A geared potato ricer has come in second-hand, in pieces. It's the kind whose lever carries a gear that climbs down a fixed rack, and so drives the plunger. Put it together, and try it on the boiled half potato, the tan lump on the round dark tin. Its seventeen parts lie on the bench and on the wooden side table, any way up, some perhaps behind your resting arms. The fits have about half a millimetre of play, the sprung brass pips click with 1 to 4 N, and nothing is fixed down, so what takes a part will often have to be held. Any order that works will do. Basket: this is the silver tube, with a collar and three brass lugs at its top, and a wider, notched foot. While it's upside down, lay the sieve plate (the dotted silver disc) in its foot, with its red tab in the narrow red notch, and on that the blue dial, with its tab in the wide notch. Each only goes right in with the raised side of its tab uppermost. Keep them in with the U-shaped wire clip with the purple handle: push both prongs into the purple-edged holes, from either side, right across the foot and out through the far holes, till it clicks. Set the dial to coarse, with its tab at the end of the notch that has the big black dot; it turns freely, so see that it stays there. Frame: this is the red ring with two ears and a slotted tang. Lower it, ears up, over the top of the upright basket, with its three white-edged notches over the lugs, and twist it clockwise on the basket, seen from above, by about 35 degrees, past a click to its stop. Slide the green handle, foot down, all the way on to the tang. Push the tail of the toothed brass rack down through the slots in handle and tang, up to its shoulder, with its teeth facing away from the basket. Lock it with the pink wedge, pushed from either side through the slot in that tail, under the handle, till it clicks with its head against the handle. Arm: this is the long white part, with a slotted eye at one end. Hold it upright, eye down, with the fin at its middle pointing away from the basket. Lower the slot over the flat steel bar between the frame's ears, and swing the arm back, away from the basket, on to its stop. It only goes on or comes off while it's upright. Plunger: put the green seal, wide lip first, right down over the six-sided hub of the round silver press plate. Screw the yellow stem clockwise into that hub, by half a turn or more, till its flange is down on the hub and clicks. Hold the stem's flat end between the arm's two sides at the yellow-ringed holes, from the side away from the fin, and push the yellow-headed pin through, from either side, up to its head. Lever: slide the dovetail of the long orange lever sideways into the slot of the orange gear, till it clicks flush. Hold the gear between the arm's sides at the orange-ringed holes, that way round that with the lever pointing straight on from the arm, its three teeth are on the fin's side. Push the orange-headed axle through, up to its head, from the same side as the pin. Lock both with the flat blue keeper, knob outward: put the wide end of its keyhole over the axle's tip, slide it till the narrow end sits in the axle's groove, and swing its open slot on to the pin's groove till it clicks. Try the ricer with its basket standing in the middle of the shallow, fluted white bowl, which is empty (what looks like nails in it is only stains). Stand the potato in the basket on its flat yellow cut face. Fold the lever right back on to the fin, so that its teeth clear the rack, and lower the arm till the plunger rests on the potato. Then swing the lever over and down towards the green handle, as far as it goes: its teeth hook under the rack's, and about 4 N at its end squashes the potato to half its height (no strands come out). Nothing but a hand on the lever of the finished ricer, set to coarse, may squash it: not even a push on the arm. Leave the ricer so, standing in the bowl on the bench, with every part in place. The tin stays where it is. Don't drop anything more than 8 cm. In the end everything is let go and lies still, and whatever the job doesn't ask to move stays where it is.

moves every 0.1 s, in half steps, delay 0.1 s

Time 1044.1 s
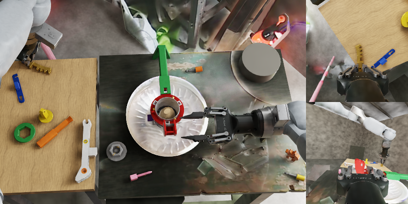C564 R517715336400497496496493600047e619676262 L406739395472596508457495410014e418628306

R562428495473520507500 L526430497504510500490
R553424492473520509500 L553422488508520497490
R547422492473518511494 L588428474509530495490
R543426493473518511494 L603436468511534495490
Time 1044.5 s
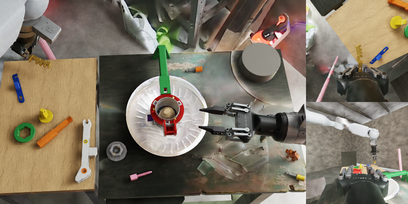C564 R529701336401492513512515598043e631672251 L413724393474595516448500415014e410619302

R532438496477514511491e534482446 L597450469509528495490
R523452493481510510494e523490455 L582460474508522497490
R520458498483512510500 L568462478506520499490
R514474498489508505500 L547474487504512500490
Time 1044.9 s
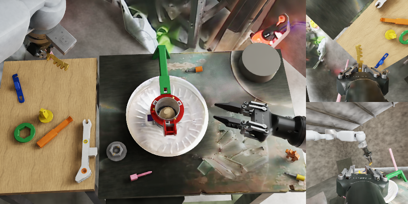C564 R535690337404488524520531593035e638668242 L429715388480595525434506425014e403612296

R508476499489506507500 L545474487504510500490
R508472503485510510500 L552470484506514499490
R510470503483512510500 L566462480508518499490
R506478497491506505500 L545474487506512499490
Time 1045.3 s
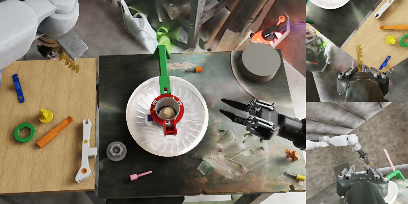C564 R538685338407485532524541588034e640665237 L439710385483594531427509432014e401609295

R502482498491506507494 L547476487506510499490
R502480504485510510494 L552470484508512499490
R500480502483510512495 L568464480508516499490
R500484500489506507500 L545476487504512500490
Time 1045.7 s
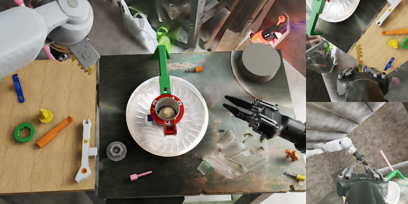C564 R538681339410482540526551582029e642664234 L450705381486592536422512439014e401607294

R496492500489506507500 L545478487504512502490
R495490505485508512500 L555472486508514501490
R488492501484508514500 L572468480510516501490
R492494501491506509500 L549478486506510501490
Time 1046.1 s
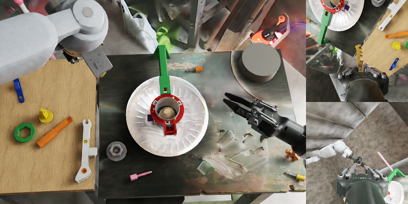C564 R538680340414480546526561575029e642664231 L460701378489590541416514447014e401605294

R488498501491506509500 L549480486506512501490
R485500506487510512500 L555474486508514501490
R478502503484510514500e486526485 L572470478508518501490
R484500500489506511500e488522487 L549478486506512501490
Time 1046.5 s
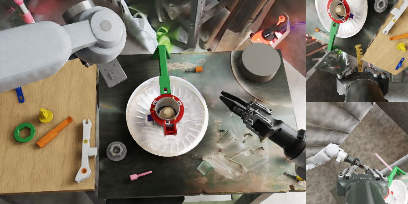C564 R535680341418478553526569568029e641666230 L470697375492588546411515456014e404603295

R482502502491504511500 L549482486508510501490
R479508508487508514500 L557480485510512503490
R472514505486510518500 L574476477510518503490
R480510498491506511500 L547482485506512501490
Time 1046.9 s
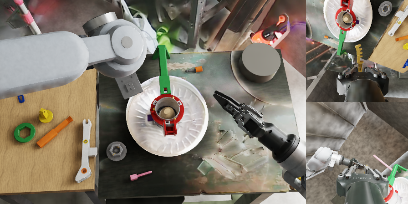C564 R532682342424475560522576561029e638671228 L482693372495585552408516465014e407601298

R476516501489504511500 L547484485508512503490
R473520507488508516500 L559482485511516505490
R464528504486510518500 L574480475511520505490
R476524501489506511500 L545486487508512503490
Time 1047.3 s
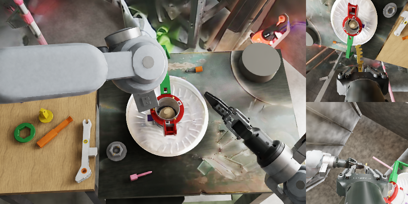C564 R527685343429473565518583554029e633677228 L493691368499582557404515476014e412599300

R472528501489506513500 L549488486510516503490
R468534506488508516500 L555488486515518504490
R462540502486508516500 L560490479513520505490
R478526503491506511500e464534488 L537494486508512503490
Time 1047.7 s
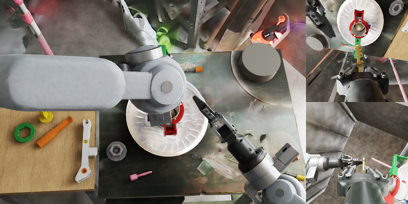C564 R521691344435471571512588546029e627684227 L503689365504577563402514489014e417597303

R479514510495502507500e469528496 L514496496e514486502
R480506518496502504500 Le508486501
R478500521 L498496502
R482500516498502502500 L500496502
